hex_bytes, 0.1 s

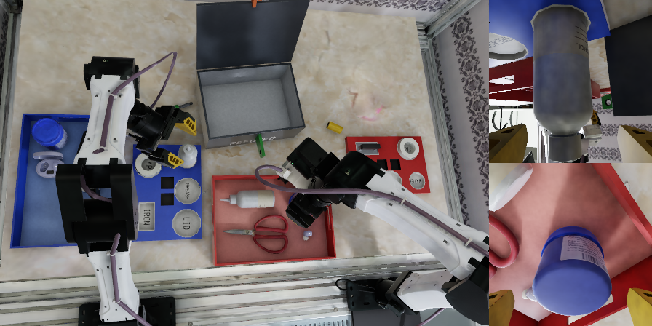R 300 785 93, 7 100 -6, 64 0 77, 78. L 12 758 202, 74 62 -26, 37 -5 93, 60. Camera 860, 18 96 22, 98 -19 0

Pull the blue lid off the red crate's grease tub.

7FD80082880080080027D800800800800800800589
